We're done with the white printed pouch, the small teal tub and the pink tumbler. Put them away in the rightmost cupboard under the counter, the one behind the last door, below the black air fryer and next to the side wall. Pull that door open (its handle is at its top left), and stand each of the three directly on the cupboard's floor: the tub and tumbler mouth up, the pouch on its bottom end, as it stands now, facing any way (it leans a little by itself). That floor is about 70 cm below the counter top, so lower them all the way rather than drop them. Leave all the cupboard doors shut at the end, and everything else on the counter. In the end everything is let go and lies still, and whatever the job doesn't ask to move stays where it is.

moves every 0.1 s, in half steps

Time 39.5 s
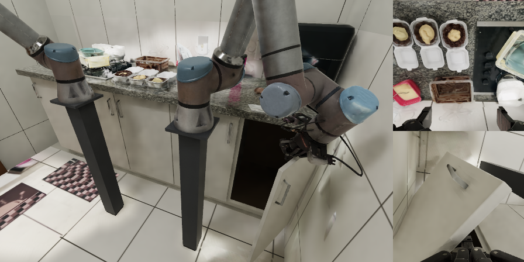C533 R586614378493589546403483519001 L380493555520587545407502538088

R539502257500542500500
R524502292500536500500
R512502349500526500500
R505502405500516500500
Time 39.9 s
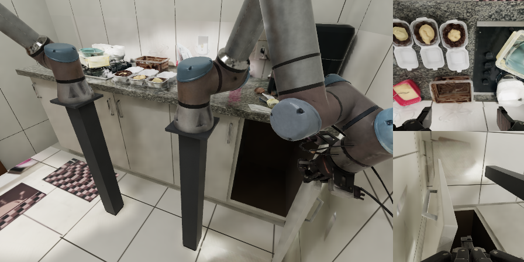C533 R590615353500589546407483533001 L380493555520587545407502538088

R501502449500508500500
R501500474
R500500487
hold
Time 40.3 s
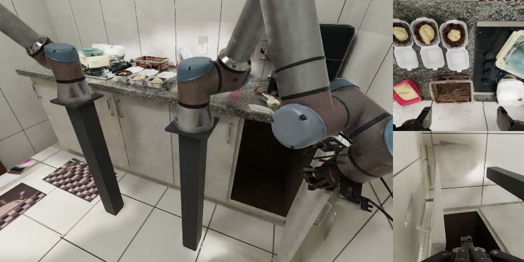C533 R590615348501589546408483536001 L380493555520587545407502538088

R499500504
R501500508
R500500511
R499500509
R501500508
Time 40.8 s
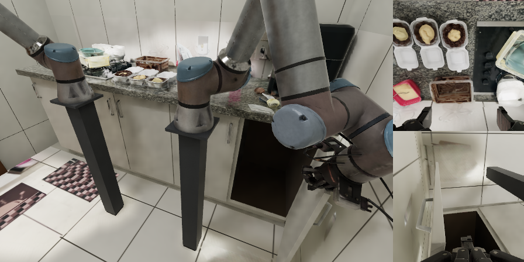C533 R590615348501588547408482536001 L380493555520587545407502538088

hold
hold
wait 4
R497490510497502499500
R495480521494502500500
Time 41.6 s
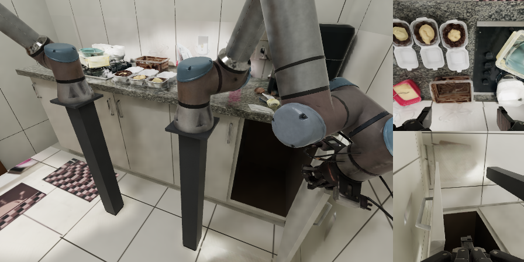C533 R590614349501589546408483536001 L380493555520587545407502538088

R490460550489502500500
R487444577485502501500
R479424609483502500500
R475408632481504500500
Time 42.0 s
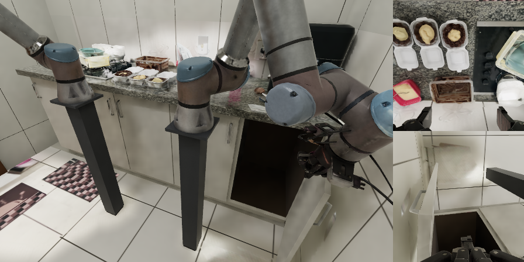C533 R589608357502591541409485538001 L380493555520587545407502538088

R470398649480504498500
R474420618487504498500
R471418623487504498500
R467414628489506500500
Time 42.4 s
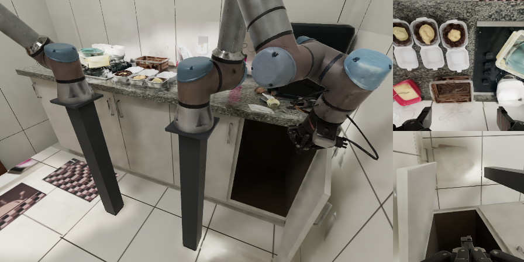C533 R585597372503594534409488540001 L380493555520587545407502538088

R464404642489506500500
R469424615491504499500
R464420621493506498500
R462416626493506498500
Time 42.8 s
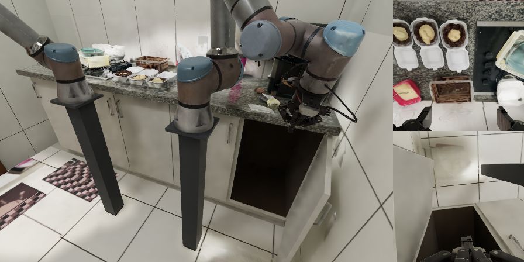C533 R582586387504595530410490543001 L380493555520587545407502538088

R456406639495508498540
R464424613497506497540
R457420619497506497540
R453416625499506496540
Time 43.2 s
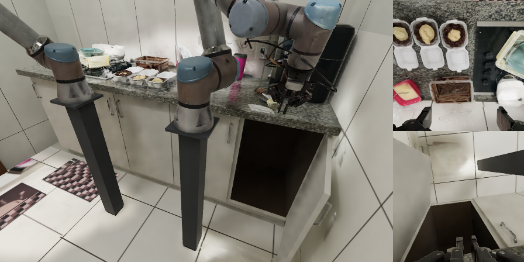C533 R577576401506596528411492546020 L380493555520587545407502538088

R447404638498506494540
R457424611499506496540
R452418615501506496540
R447414621501508496540
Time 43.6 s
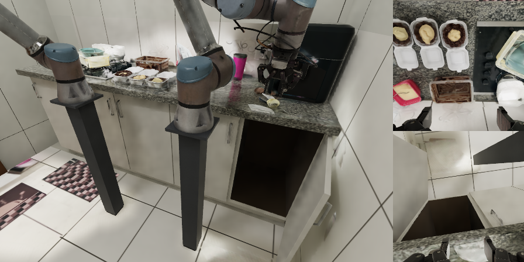C533 R572566416509596527413494548057 L380493555520587545407502538088

R441402631502508493530
R450420605502506493516
R446416610504506492500
R439410615506508492500
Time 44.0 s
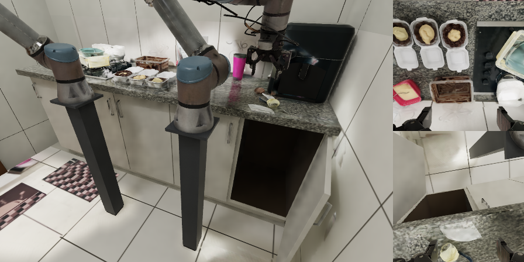C533 R565555430512595527414497551080 L380493555520587545407502538088

R433400628506508492500
R443420603506508492500
R438414607506508492500
R431410611507508491500
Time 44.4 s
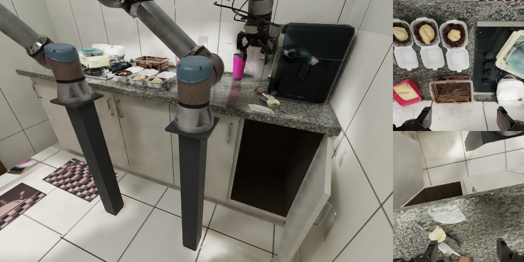C533 R558545443517594529416499554080 L380493555520587545407502538088

R422398621509508488500
R437418597507506491500
R430412601509506488500
R425408605511508488500
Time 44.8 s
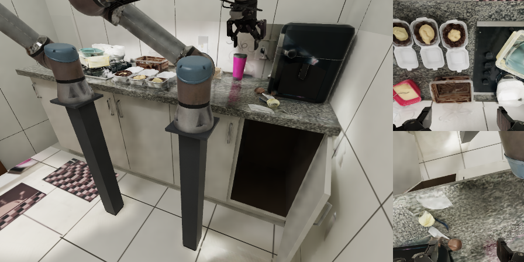C533 R550534456522593531417500556080 L380493555520587545407502538088

R416398615512508485500
R431418592511506488500
R424412597512508487500
R419408601514508486500
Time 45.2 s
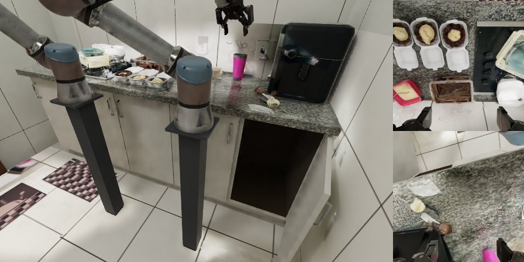C533 R542524467527590534419502559080 L380493555520587545407502538088

R407398609516508484500
R423418589512506487500
R416412593514506485500
R413410595516508484500
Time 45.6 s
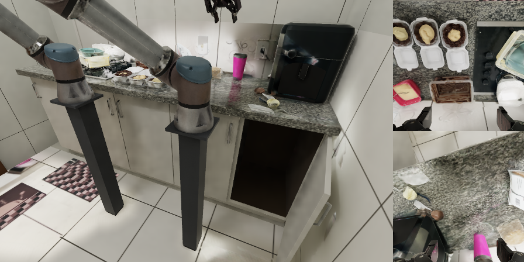C533 R532514478533587537421504561080 L380493555520587545407502538088

R403402602517508481500
R404406595517508481500
R410414587517506483500
R435438563512504487500
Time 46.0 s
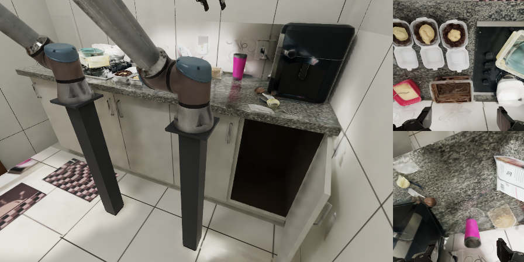C533 R521502490542581542424506564080 L380493555520587545407502538088

R457460541510502492500
R476478523505502496500
R488490513
R494496506
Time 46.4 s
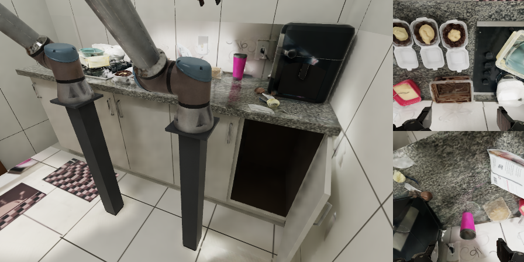C533 R517498494544578544425506565080 L380493555520587545407502538088

R497498503
hold
hold
hold
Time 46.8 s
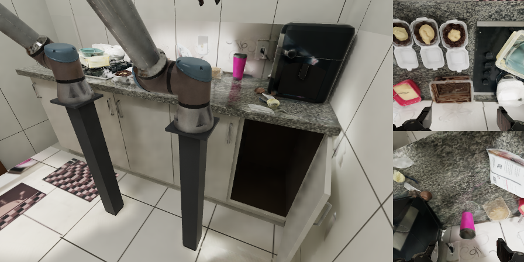C533 R516498495544578544425506566080 L380493555520587545407502538088

hold
R498510511499498498500
R482532540497494497500
R457568581494488496500
R419612620491482493500
R379650643490478489500
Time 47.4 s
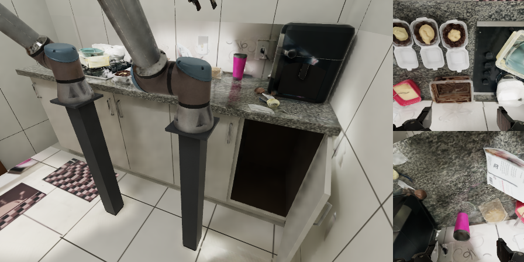C533 R512504503544578544422509562080 L380493555520587545407502538088

R392628615490482491500
R365648609492478488500
R347654590493478487500
R342656575495478487500
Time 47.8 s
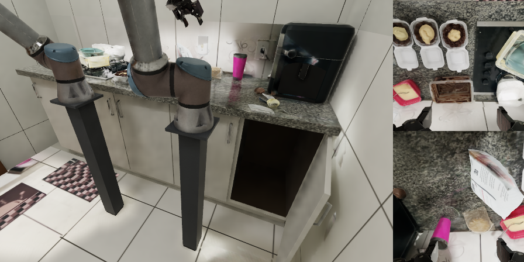C533 R497521517544578545418515555080 L380493555520587545407502538088

R362634553498482488500
R401594531499486492500
R438558516500492494500
R466532506
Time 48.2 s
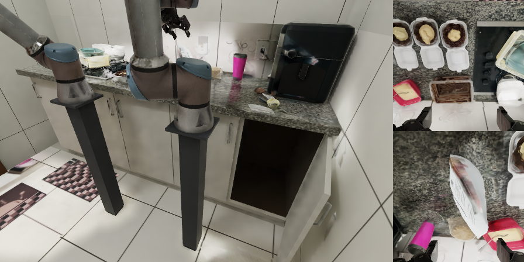C533 R483534523544577547415518549080 L380493555520587545407502538088

R484516502
R493510498
R497506499
R499504498
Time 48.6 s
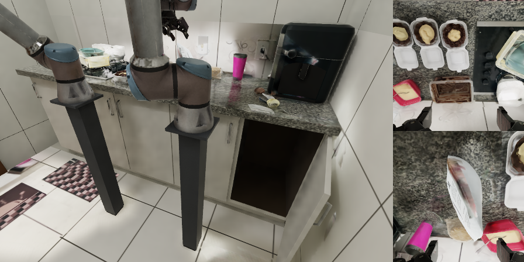C533 R482535523544576547415519549080 L380493555520587545407502538088

hold
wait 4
R501512504
R505548513
R509594520501498502500
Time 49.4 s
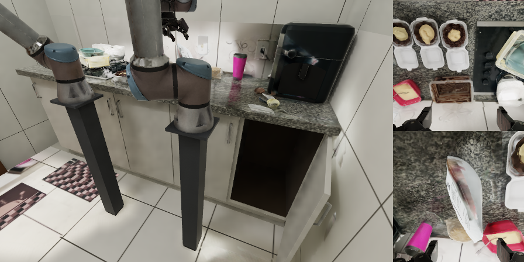C533 R482537523544576547415519549080 L380493555520587545407502538088

R514632522498496501500
R517648517
R514630510
R510594505
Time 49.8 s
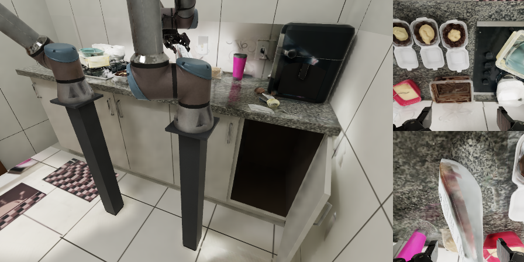C533 R483553526543577548414519547080 L380493555520587545407502538088

R507558502
R504532501
R502516499
R500508500
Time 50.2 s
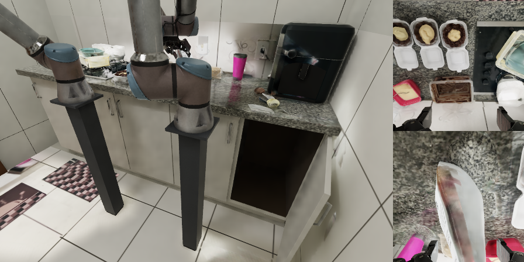C533 R484558526543577548414519547080 L380493555520587545407502538088

hold
hold
hold
hold
hold
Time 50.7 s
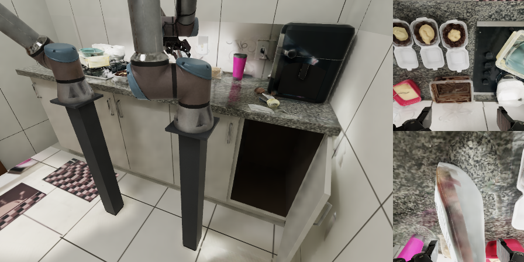C533 R484559526543577547414519547080 L380493555520587545407502538088

R500498500500498500460
R500498500500498500460
R500498500500498500460
hold
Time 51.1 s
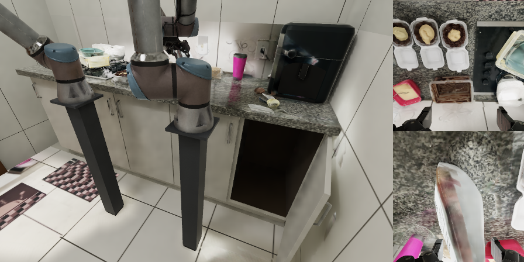C533 R484559526543577548414519546061 L380493555520587545407502538088

R500498500503500501460
R500500500500500500460
R500500500500502500460
R500500500500502500460
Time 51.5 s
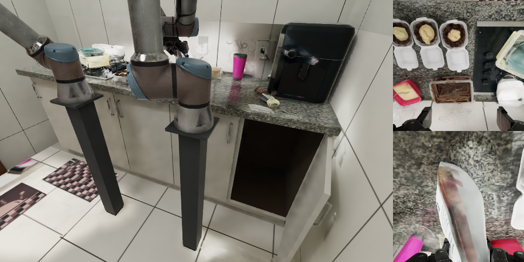C533 R484559526543577548414519546046 L380493555520587545407502538088

R500500500500502500460
R500484500
R500470500
R500436500
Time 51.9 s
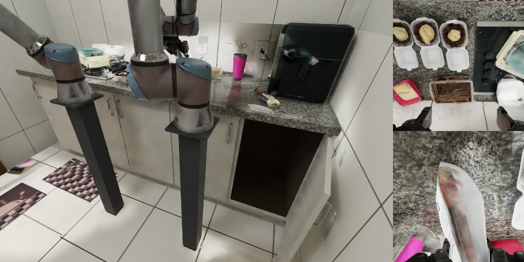C533 R484558525543577547414519547046 L380493555520587545407502538088

R501406502
R529386492502490499490
R558376479502478499490
R591376463502470499490
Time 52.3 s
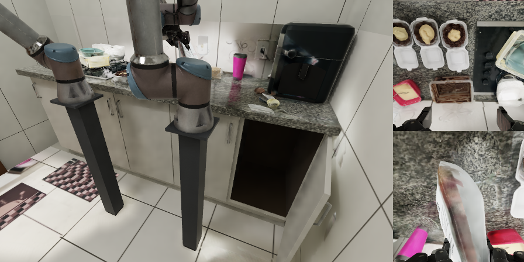C533 R487545525541577549412519544046 L380493555520587545407502538088

R614378449502464499490
R626386432500462500490
R599414444500470500490
R599414439502470499490
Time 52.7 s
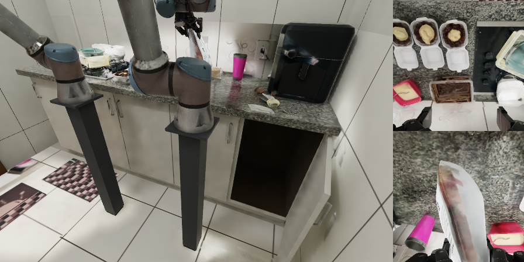C533 R500533519534577554407519532046 L380493555520587545407502538088

R599412431502470499490
R610404421502468499490
R614396409502466499490
R587418427502474499490
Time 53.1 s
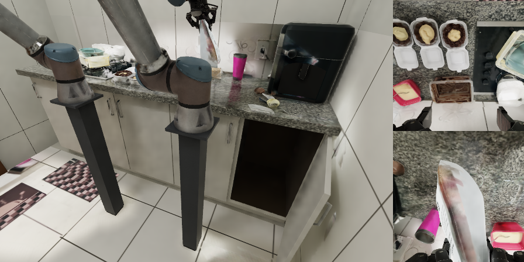C533 R514522509526577558404518519045 L380493555520587545407502538088

R585412423502474499490
R585408417504474499490
R592398406502472499490
R596390394504472499490
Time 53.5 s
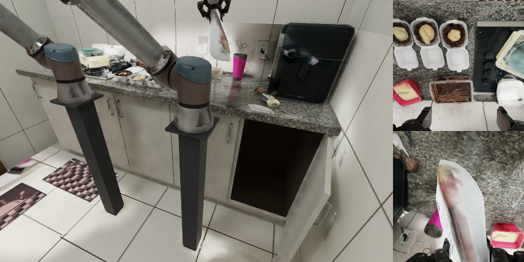C533 R525512499519578560402518508045 L380493555520587545407502538088

R572410415504478499490
R570406411506478498490
R568404406506480498490
R574396393504478499490
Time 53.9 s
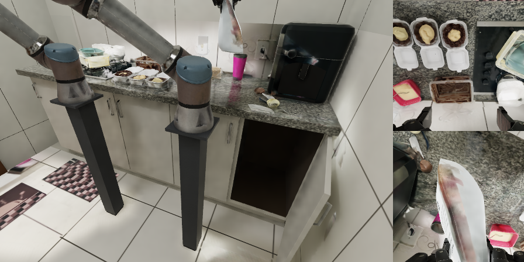C533 R534501487513578562402518498045 L380493555520587545407502538088

R577390382504476499490
R575386376504476499490
R557410403504482499490
R546420416504484499490
